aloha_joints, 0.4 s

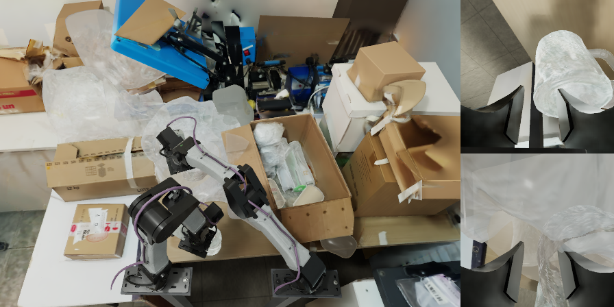R joints 48 155 139 -47 9 25, 407 203 188, 42 23 -88, 38 -92 -6, 45. L joints -41 104 22 -9 -5 -111, 131 94 92, 5 8 -100, 94 -34 2, 43. Camera -154 20 1149, 55 -1 -83, 1 -100 2
[-0.708, 1.809, 0.392, -0.163, -0.089, -1.934, 0.49, 0.837, 2.701, 2.431, -0.825, 0.157, 0.429, 0.52]

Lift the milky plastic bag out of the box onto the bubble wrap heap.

[-0.691, 1.600, 0.409, -0.394, -0.090, -1.916, 0.51, 0.838, 2.632, 2.502, -0.964, 0.160, 0.429, 1.00]
